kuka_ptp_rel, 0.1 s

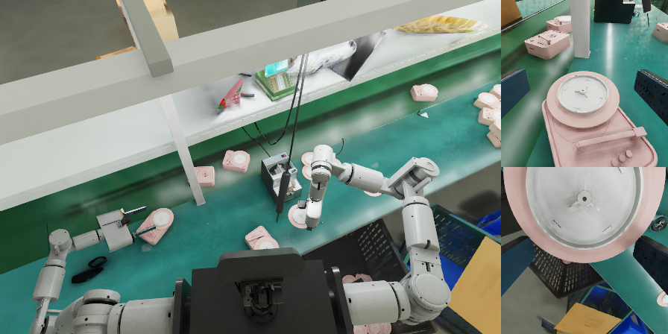R joints -7 73 17 -93 82 108 2, 357 -238 186, 1 -7 -100, 95 -31 3, 86. L joints -83 -46 86 -90 -114 63 85, 440 434 104, 47 -81 -35, -87 -50 -1, 93. Camera -103 21 1254, 56 -3 -83, -7 -100 -1

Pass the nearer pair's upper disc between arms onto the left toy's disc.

R: PTP_REL {A1 -0.01, A2 6.00, A3 0.41, A4 5.28, A5 -1.54, A6 0.15, A7 -3.09}
R: GRIP(80.0)
L: GRIP(94.0)
